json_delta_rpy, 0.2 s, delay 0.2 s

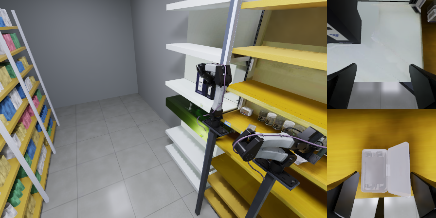R 199 -260 63, 84 -4 -53, -5 -100 -1, 85. L 190 504 220, 83 -2 -55, 0 -100 4, 87. Camera -804 -465 719, 39 78 -49, 89 -45 0

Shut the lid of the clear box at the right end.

{"right": {"position": {"x": -1.3, "y": -6.5, "z": -7.8}, "rotation": {"roll": -4.6, "pitch": 2.1, "yaw": -0.6}, "grip": 0.99}}
